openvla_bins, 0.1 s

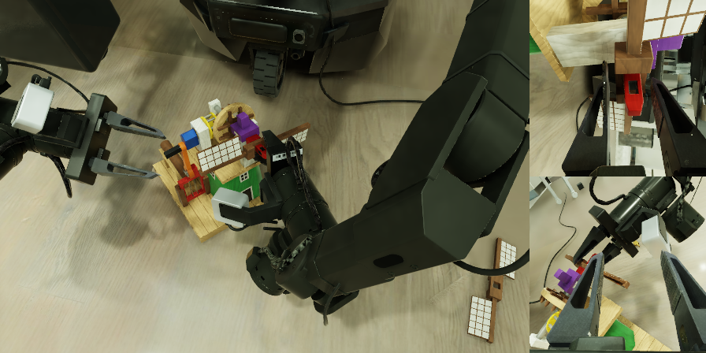R -139 -28 461, 98 22 -5, -22 96 -18, 44. L 6 -47 569, -31 -65 69, -4 -72 -69, 30. Camera 642, 0 -58 -82

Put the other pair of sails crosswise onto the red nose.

128 128 128 128 128 128 115 129 128 127 128 128 128 77
